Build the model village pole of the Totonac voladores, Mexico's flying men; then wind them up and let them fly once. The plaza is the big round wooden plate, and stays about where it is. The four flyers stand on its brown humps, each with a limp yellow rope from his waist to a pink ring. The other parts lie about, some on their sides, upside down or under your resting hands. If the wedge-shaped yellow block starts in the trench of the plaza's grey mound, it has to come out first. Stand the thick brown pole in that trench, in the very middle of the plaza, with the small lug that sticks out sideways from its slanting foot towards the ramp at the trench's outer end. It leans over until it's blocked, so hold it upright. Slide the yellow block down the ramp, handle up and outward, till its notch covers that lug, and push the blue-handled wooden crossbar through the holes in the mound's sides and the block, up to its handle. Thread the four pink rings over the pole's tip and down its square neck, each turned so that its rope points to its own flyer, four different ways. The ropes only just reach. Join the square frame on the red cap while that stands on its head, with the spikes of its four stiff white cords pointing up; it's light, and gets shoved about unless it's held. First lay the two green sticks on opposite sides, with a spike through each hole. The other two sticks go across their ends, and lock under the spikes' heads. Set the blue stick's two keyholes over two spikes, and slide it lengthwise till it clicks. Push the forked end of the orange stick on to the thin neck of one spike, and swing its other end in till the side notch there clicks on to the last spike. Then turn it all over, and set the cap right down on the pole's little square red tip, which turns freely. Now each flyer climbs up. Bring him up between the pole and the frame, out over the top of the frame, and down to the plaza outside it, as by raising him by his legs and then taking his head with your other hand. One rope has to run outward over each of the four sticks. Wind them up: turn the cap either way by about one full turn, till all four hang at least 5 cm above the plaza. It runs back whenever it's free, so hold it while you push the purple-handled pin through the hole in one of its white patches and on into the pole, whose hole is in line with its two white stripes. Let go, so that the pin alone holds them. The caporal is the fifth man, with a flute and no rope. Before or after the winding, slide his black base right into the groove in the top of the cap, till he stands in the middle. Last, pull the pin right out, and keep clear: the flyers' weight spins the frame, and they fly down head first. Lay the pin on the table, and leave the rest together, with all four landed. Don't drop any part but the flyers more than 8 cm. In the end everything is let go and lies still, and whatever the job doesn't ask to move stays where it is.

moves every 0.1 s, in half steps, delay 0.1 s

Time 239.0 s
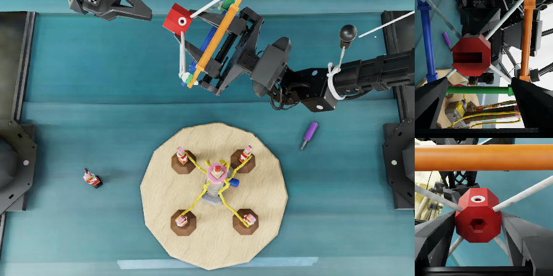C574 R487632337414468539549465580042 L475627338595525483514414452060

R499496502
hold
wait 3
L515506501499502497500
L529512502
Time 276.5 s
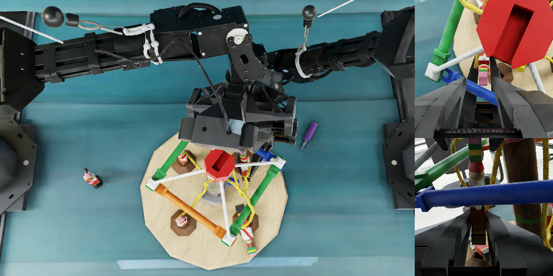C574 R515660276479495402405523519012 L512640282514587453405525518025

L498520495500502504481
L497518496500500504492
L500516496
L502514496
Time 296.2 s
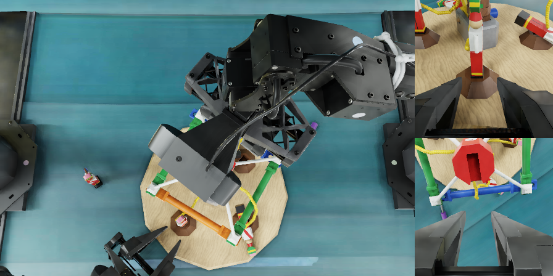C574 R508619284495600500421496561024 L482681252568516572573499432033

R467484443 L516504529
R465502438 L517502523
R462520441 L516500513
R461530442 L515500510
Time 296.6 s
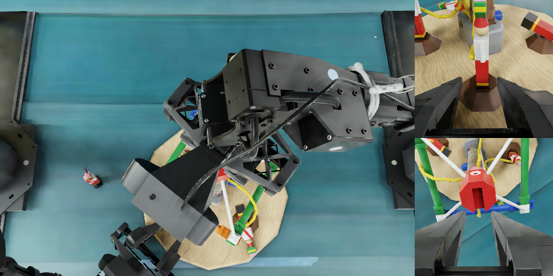C574 R502618275496600500421496561024 L485682256568516572573500431033

R465542447 L513500509
R468554453 L509502509
R473552465 L508502507
R484560480 L505502503
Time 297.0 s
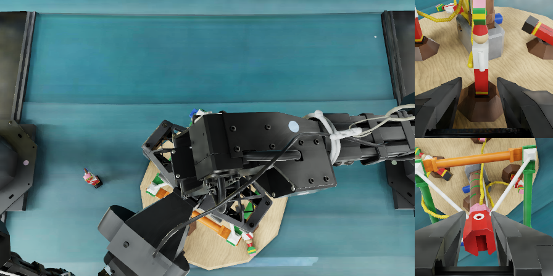C574 R496626266495600500421496561024 L486682258568516572573500431033

R490562493 L504502502
R496540498 L504502500
R502506501
R504486500 L503500499500502500473
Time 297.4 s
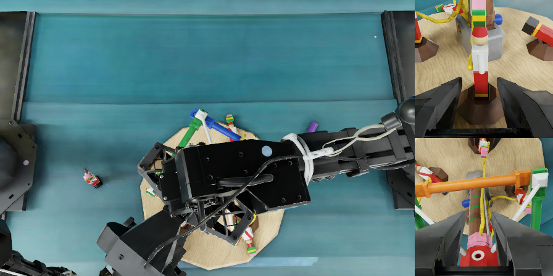C574 R494637264498600501421498561024 L487682259568516572573500431033

R504478500 L502500501500502500473
R506480501 L502500501500502500486
R504484500 L499500502498500499495
R503492499 L500500500498500499495
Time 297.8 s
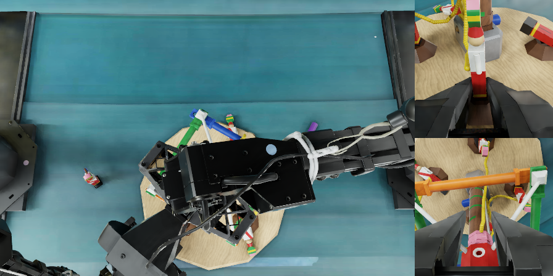C574 R494636264496600500421497561024 L487682258569516571572500430012

L499500502499500502495
hold
hold
L500482500
L500466500
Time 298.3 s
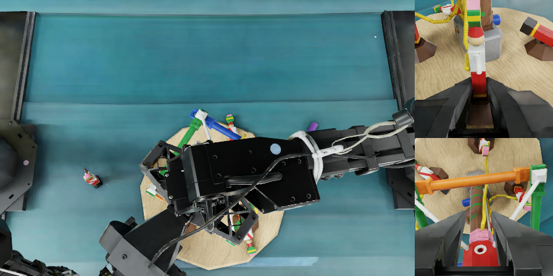C574 R494635264496600500421496561024 L487682258569516571572500430012

L500448500501498498490
L500434500
L511434513513492489490
L525436525526488482490
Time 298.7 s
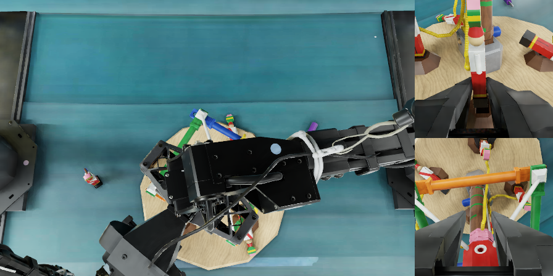C574 R494635264496600500421496561024 L487676259568516572572501431012

L544450537532484479490
L551466541534484480490
L539478525524488486490
L525468513515494490490
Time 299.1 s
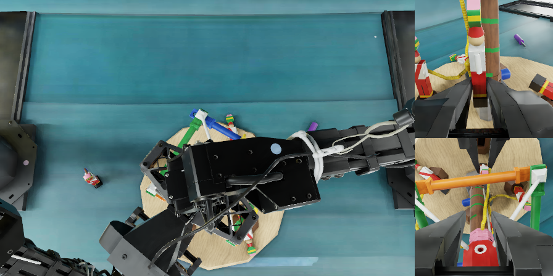C574 R494635264496600500421496561024 L493669266562496579579505438012

L516458500509498491490
L514454496507498492490
L511460497504498493490
L509458496499500493490
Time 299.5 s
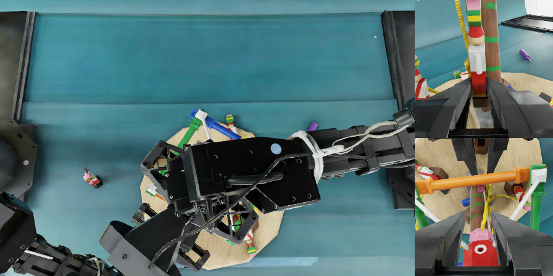C574 R494635264495600500421496561024 L495666268560489579580508441012

L508458493499500493490
L506458494499500493490
L506460494498500495490
L506460494497500494490
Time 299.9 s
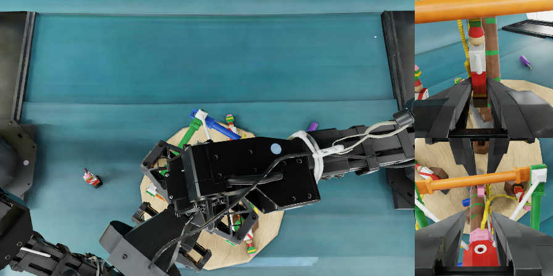C574 R494635264495600500421496561024 L496663268559488580580507441012

L505460496498500495490
L504464493
L504470493
L503474495
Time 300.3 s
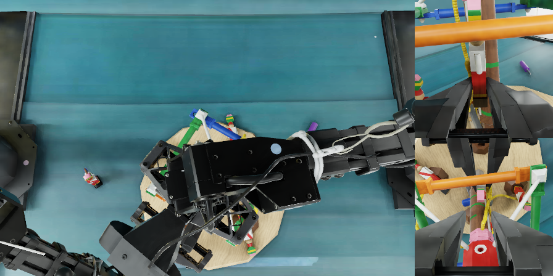C574 R494635264495600500421496561024 L496660268559488580581507441012

L503476495
L503478495
L503480495
L503480495
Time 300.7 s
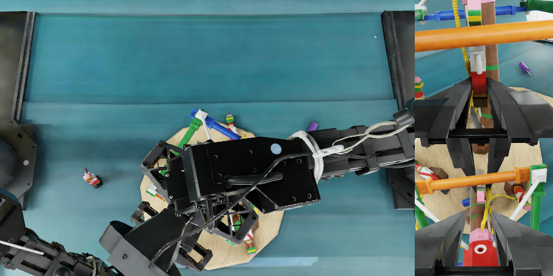C574 R494635264495600500421496561024 L496659268559488580581507441012

L503484495
L502490496
L502494496
L502496496
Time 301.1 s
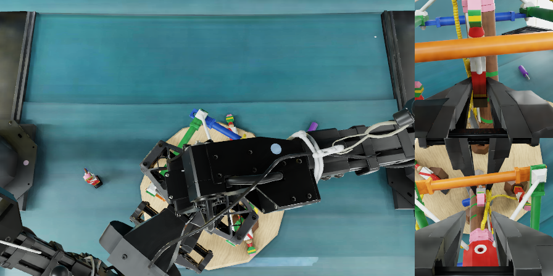C574 R494635264495600500421496561024 L496657268559487580581506441012

hold
hold
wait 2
R499516502501498498500
R496530503499496497500
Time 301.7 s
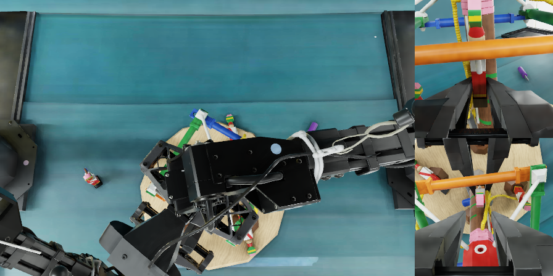C574 R494635264496600500421496561024 L496657268559487580581505441012

R496534503499494497500
R497528505
R499522506
R499518506
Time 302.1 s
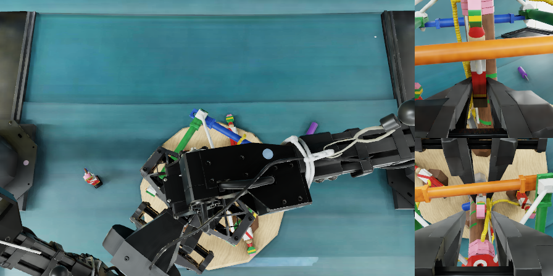C574 R494641263497600500420498560024 L496657268559487580581505441012

R499514506
R496510507
R496510507
R496510507
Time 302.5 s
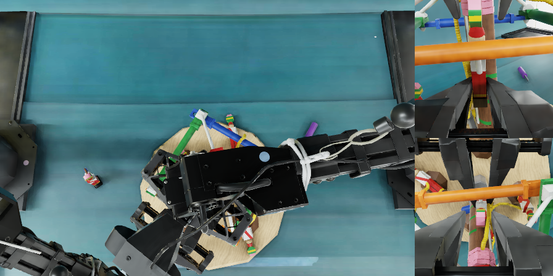C574 R494644263497600500420498560024 L496657268559487580581505441012

R498508508
R498504508
R500500509
R500498509
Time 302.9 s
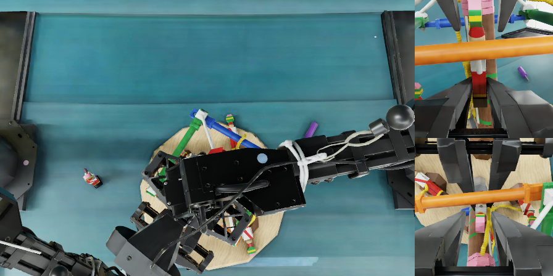C574 R494646263497600500420498559024 L496657268559487580581505441012

R498498508
R498496508
R498496508500500500481
R499496506500500500481
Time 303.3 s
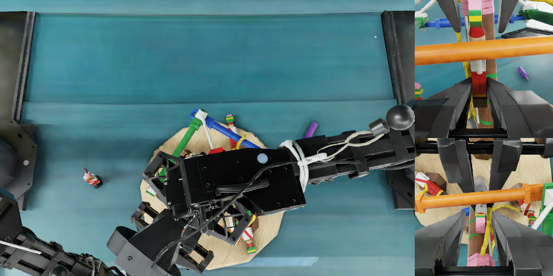C574 R494646263497600500419498559019 L496657268559487580581505441012

R500496504500500500492
R498496504
hold
hold
hold
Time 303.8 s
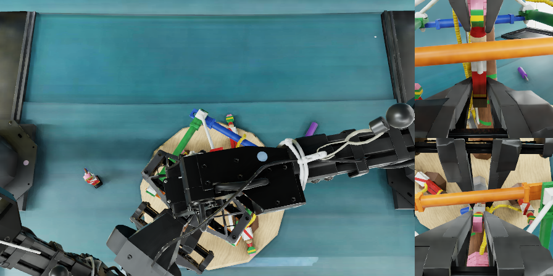C574 R494645263497600500419498559009 L496656268559487580581505441012

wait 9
L499504502
L500504500499500502514
L500504500499500502514
L500502500500500500511
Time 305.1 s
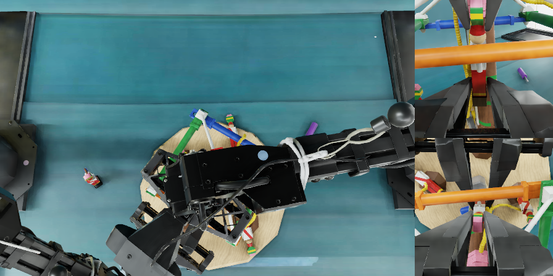C574 R494645264497600500419498559009 L496656268559487580581505441018

R503504495
R504504488
R503506490
R503504490
R503506490
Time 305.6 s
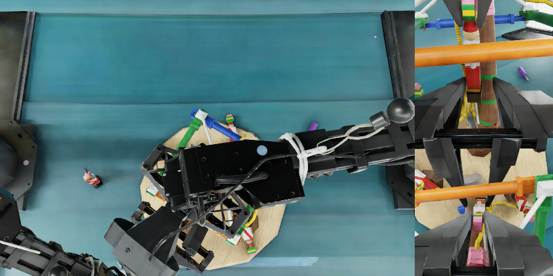C574 R493645265497600500420497560009 L496656268559487580581505441025

R503502495
R504474500495500509500 L487506482
R506440501489502517500 L472510464
R505432503490502519500 L471508461
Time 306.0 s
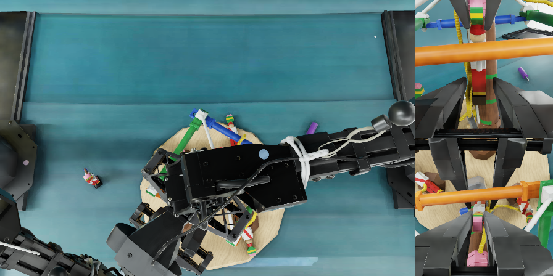C574 R494644263495600499419497559009 L495656266559487580581505442025

R505426507489504521500 L467512452
R505424512486504522500 L460518449
R505430512487504520500 L460518449
R505430512489504521500 L469512481498514504505
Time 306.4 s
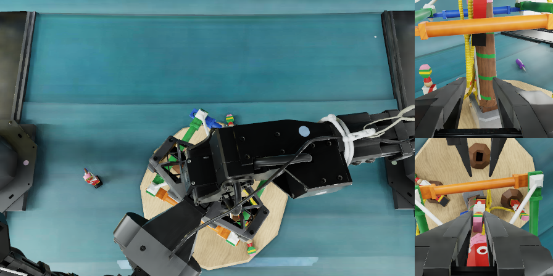C574 R495632263483598491421492560009 L489659258559487580581505441025

R506434510490504519500 L478508515497526505505
R505444507490504515500 L485502549496534507500
R504456509492502511500 L487494561496538507500
R495476497482506508500 L490496569497540510500
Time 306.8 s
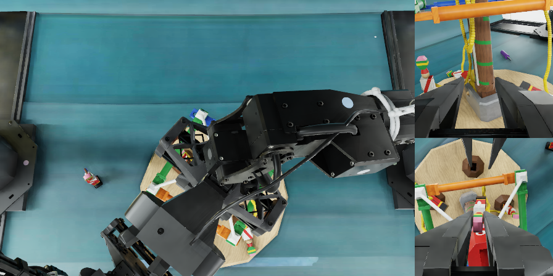C574 R496622263474595485422488562009 L485661258573489568568506427029

R486490483470512509500 L488498573497540510500
R481504472460516506500 L486500572499540511500
R477510467459518505500 L485502569499542511500
R475530466483514502500 L484502567499540511500
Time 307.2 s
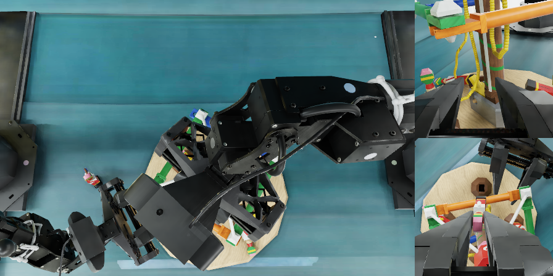C574 R494622258469590471426496567009 L483660269588494546547507412029

R476552469508510498500 L484504567499538511500
R484546475514504496500 L486504547501526507500
R483562473524500493500 L485506549501528507500
R479572480533502493500 L483508548500536509500
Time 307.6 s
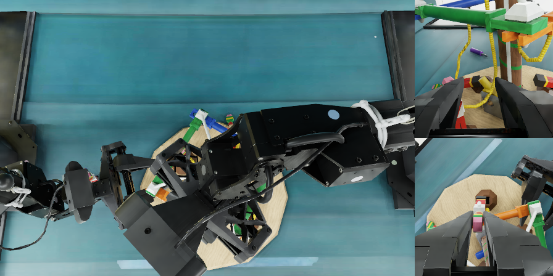C574 R491628253468591474429495571009 L482659278597498525526508404029

R477582476541502491500 L480508566499538511500
R477580471543500492500 L478508570500538513500
R478582477542500493500 L479510559501538512500
R479580480540502494500 L481514549501538512500
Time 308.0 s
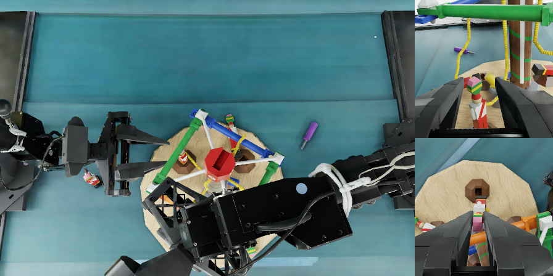C574 R488641249473596496429482568009 L480659288600502501501508400029

R483560489527502496500 L483514532500528509500
R487562495514502499500 L488514526499528506500
R489570503506502501500 L495516522499532506500
R491568509 L495520529499524506500
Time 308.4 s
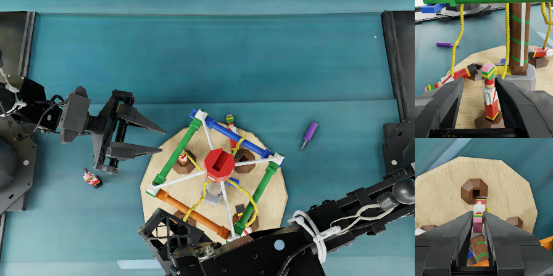C574 R486652246474596510428474564009 L477661293598507480479507402029

R496574507 L495530531499526506500
R497582505 L495540522498534508500
R497560505 L496550520495538509505
R498534504 L497558519495538509505
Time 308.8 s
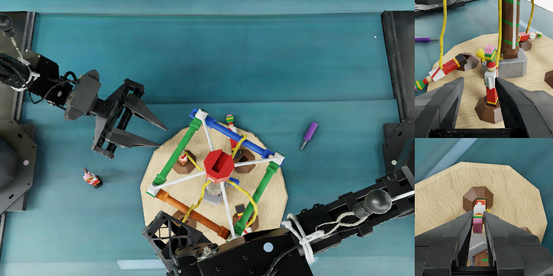C574 R486663246474596510428474564009 L476666296591511460459506409030

R497514505 L500558509495538509500
R497512505 L502554505496532507500
R499512506 L503544504497524505500
R499506506 L508532502498514504500
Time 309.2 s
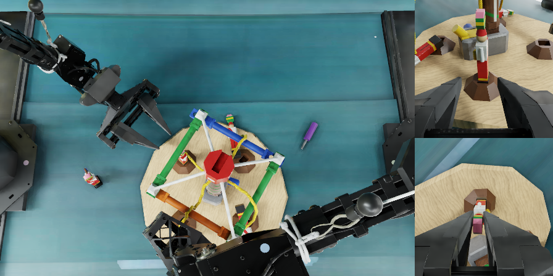C574 R486665247474596511428474564009 L476676297578515439438502421034

R499504502 L512522499498506504500
R498502504 L514514496497504501500
R498502504 L514512491
L514510491497502501500
